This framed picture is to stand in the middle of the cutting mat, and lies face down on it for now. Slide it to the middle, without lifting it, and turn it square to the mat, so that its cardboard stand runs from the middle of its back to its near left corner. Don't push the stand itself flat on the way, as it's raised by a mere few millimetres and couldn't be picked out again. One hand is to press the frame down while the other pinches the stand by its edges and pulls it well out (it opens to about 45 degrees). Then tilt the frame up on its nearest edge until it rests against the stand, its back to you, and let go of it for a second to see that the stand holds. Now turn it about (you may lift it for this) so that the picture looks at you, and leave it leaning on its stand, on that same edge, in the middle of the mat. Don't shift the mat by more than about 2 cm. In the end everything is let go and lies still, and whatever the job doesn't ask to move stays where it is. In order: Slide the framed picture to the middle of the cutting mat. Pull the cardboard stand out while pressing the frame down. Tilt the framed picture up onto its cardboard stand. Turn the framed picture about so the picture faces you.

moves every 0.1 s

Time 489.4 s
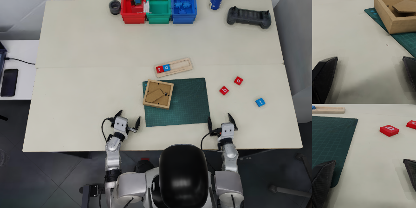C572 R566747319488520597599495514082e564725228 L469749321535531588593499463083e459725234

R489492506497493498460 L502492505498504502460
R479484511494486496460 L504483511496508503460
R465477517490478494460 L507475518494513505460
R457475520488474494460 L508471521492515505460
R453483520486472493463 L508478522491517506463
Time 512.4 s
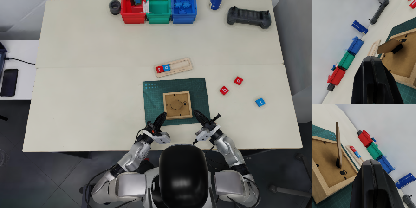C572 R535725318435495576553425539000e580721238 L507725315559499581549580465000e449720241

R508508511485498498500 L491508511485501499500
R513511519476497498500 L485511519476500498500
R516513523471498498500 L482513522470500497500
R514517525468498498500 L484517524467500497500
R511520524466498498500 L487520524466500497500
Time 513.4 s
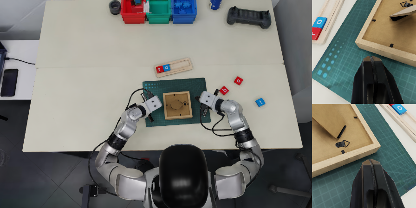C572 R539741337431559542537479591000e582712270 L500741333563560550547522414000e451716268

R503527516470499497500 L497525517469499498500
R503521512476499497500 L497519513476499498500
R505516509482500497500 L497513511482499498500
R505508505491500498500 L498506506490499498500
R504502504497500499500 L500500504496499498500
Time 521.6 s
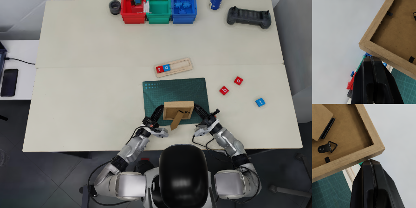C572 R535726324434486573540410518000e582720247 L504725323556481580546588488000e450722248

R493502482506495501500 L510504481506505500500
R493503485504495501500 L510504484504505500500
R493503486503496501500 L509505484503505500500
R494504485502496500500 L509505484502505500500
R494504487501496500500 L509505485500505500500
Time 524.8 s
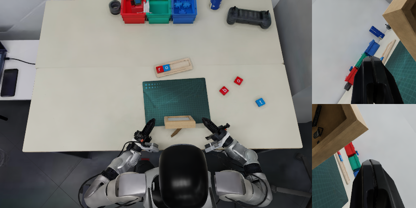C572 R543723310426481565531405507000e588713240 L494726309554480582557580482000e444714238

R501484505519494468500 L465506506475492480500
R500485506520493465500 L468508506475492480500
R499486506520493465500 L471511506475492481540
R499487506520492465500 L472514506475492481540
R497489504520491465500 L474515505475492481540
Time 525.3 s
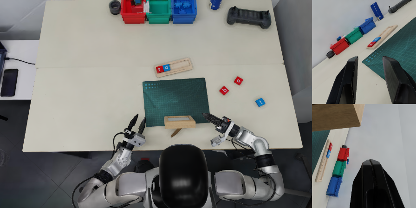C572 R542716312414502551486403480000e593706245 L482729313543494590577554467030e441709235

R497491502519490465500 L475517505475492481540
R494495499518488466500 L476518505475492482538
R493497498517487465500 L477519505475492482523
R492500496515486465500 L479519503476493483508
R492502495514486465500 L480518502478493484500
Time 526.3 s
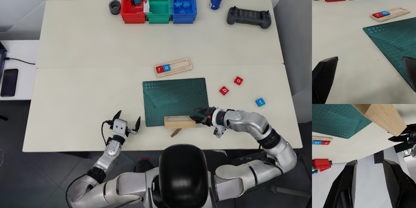C572 R531710310431565532442478422031e595685266 L470737318533525591594499466082e437703237

R495515490504490473535 L496505496498499501500
R495513490504490472521 L495505496498499502500
R495513490504489471508 L495506496498499502500
R495514490504489469500 L497504497
R495514491505490468500 L498503499
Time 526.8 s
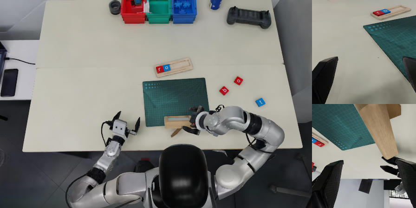C572 R524712305460586533462517409064e582674284 L469738317533526591594499466082e437702236

R494513491505489466500 L498502499
R494513491506489465500 L499502499
R494511493506491468500 L499501499
R496509496506493471500
R497507499505496478500
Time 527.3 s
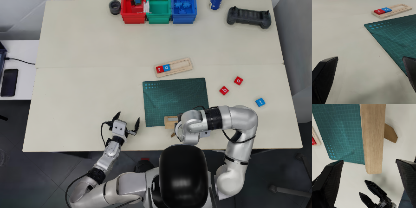C572 R519715301496591541500541409064e558658292 L469738317532527591594499467082e437702236

R497505500504498484500e464482494
R500503502502502492500e482489495
R500501504500504498500
R500501504499504501500
R499501504499503501500
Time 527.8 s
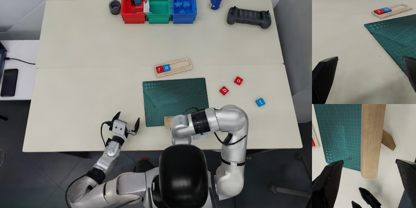C572 R519716300506590543507543410064e550654290 L469738317532527591594500467082e437702236

R499500504500503501500
R499500504500503502500
R499500503
R499500502
hold
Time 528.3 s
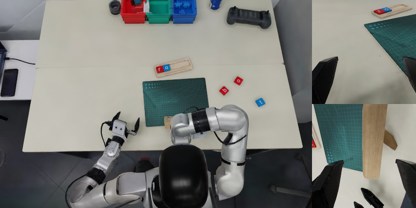C572 R519716301505590543504543410064e550655291 L469738317532527591594500467082e437702236

hold
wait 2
R501511502501503497500
R502521504501505495500
R504525507501505495500
R505523510502504497500
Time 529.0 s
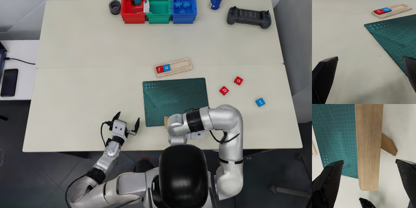C572 R519723302511590542502543410064e547658292 L469738317532527591594500467082e437702236

R504520512502502498500
R503518511
R502512508
R501505504501499500460
R500501502501499500460
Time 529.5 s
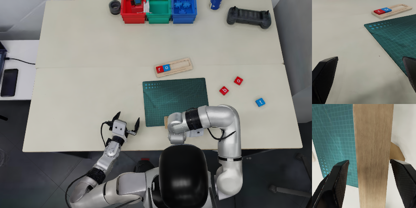C572 R520729305513589544501544410041e547663295 L469738317532527591594500467082e437702236

R500500500500499500467
R500499499500499500487
R500499499500499500489
R500500499500499500489
R499500499500499500489
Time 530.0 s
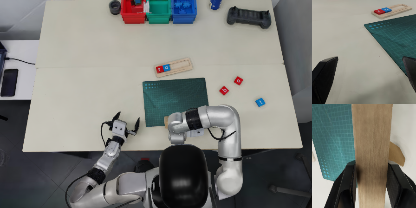C572 R520729305513589544501544410029e547663295 L469738317532527591594500467082e437702236

R499499500
hold
R500495500
R500490500
R500483500
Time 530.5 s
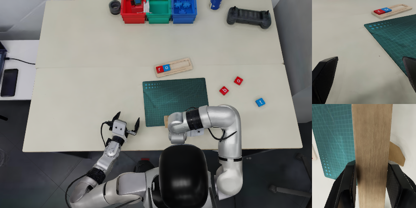C572 R520727306512589545502545411029e547662294 L469738317532527591594500467082e437702236

R500479499
R500486499
R500493499
hold
hold
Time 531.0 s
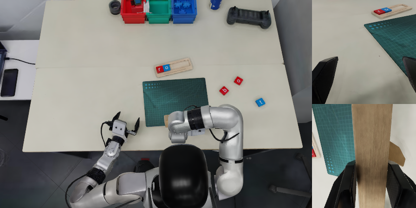C572 R520722305512589544502544410029e548659293 L469738317532527591594500467082e437702236

hold
hold
hold
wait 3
R500499503501508504490
R500498506502517508490
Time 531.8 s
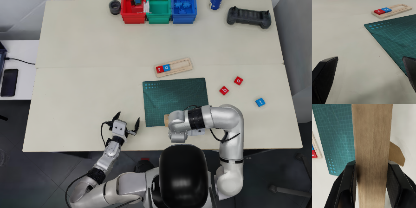C572 R520722305512589544499544410029e548658293 L469738317532527591594500467082e437702236

R500498510504527513490
R500498512504533515490
R501498512503536517490
R501498512503536518490
R501498512502536518490
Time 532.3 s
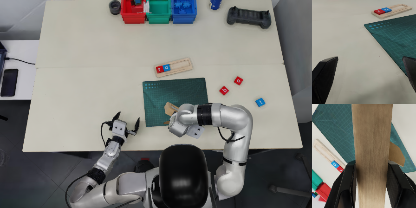C572 R520720311512589543449543425029e554656291 L469738317532527591594500467082e437702236

R500500511501536517490
R500500511500536517490
R500500512500537517490
R500499512499537517490
R500500511498537517490
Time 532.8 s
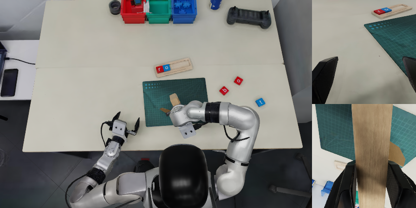C572 R521719316509593537407521470029e560659292 L469738317532527591594500467082e437702236

R500500512498537517490e509511503
R499500512497538517490
R497499512497538517490
R497498513496538516490
R497499513495538515490
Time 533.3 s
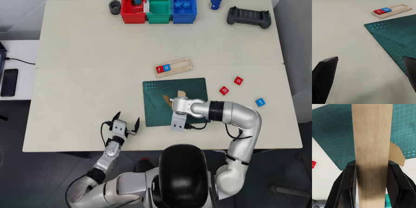C572 R521720321505596527403498525029e563663293 L469738317532527591594500467082e437702236

R498500513493538515490
R497500512492538514490
R497501512492538513490
R497501512491537512490
R497501512490538511490
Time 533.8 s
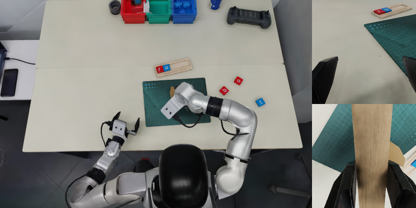C572 R521722326498599513434490575029e561667295 L469738317532527591594500467082e437702236

R497503512488538510490
R497504512487538510490
R499507512488535508490
R499508511489532506490
R499506509491524504490
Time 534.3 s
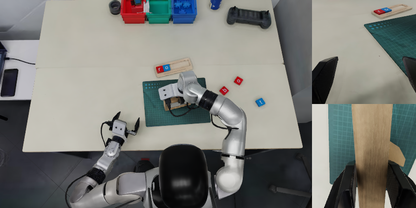C572 R520726330490599497481501598029e555672297 L469738317532527591594500467082e437702236

R499504507493519503490
R499503504496510502490
R499504501498505501490
R499504500
R498503500
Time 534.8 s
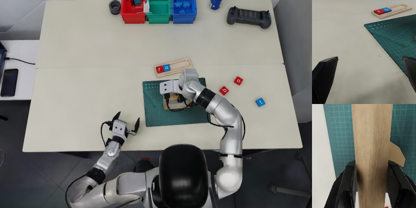C572 R521728331487599493494507600029e553674298 L469738317532527591594500467082e437702236

R498502501
hold
Re498495499
Re498495499
R499501501502499499527
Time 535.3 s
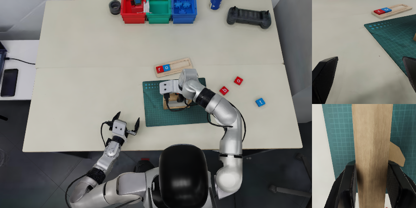C572 R520728331487599493495506600033e552674297 L469738317532527591594500467082e437702236

R499501503503499499527
R499501507505499500518
R500500511507500500500
R500500513509500500500
R500499514510500500500
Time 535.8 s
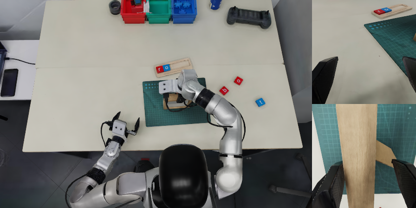C572 R520728334487599500494500600055e552674297 L469738317532527591594500467082e437702236

R500499513509500501500
R500499513509500501500
R500500512508500500500
R500499511507500500500
R500499508505500500500
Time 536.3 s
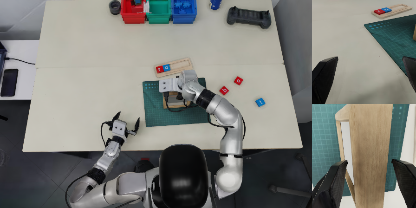C572 R519729339486598512494487599055e553674297 L469738317532527591594500467082e437702236

R500499504
R500499502
hold
hold
hold
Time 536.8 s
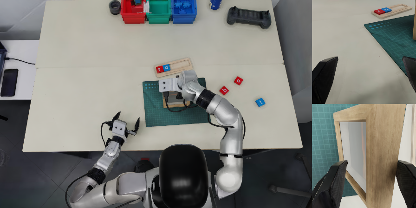C572 R519729340486598513493486599055e553674297 L469738317532527591594500467082e437702236

R501487502500501500527
R501475502500501500527
R506466501500501503515
R512466498499500506500
R526477490499500515500
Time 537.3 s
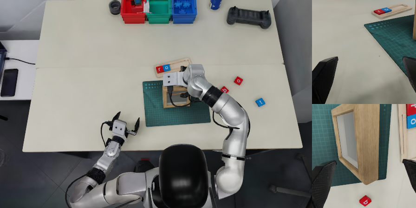C572 R524717341481597515497484599081e559669295 L469738317532527591594500467082e437702236

R534488483499498523500
R539495479500497528500
R533495477501494529500
R528492480502494528500
R525490484502494527500
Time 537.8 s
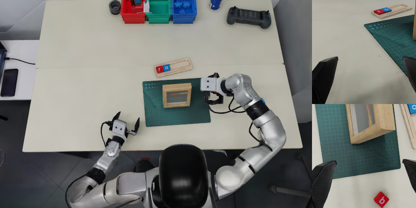C572 R546717333447584514504486599081e585673282 L469738317532527591594500467082e437702236

R518489488502495522500
R514489493503497517500
R505491497502498510500
R500494499501499506500
R498495500501499503500
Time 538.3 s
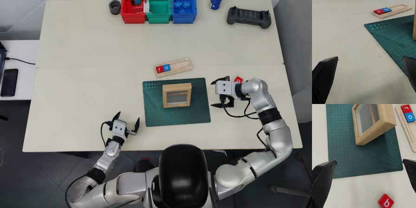C572 R551715330434574514504485599081e590676276 L469738317532527591594500467082e437702236

R497497500
R498498500
R499498500
R498498500
hold
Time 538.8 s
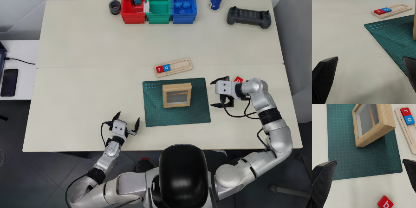C572 R551714330433573514503484599081e590676276 L469738317532527591594500467082e437702236

hold
hold
hold
hold
hold
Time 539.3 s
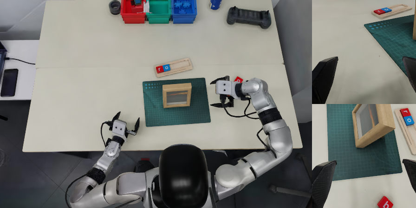C572 R550714330433573514503484599081e590676276 L469738317532527591594500467082e437702236

hold
hold
hold
hold
hold
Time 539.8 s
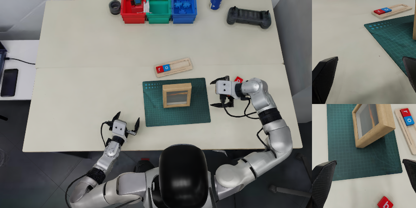C572 R550714330432572514503484599081e590676276 L469738317532527591594500467082e437702236

hold
hold
hold
hold
hold
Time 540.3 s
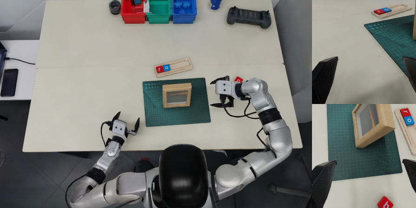C572 R550714330432572514503484599081e590676276 L469738317532527591594500467082e437702236

done
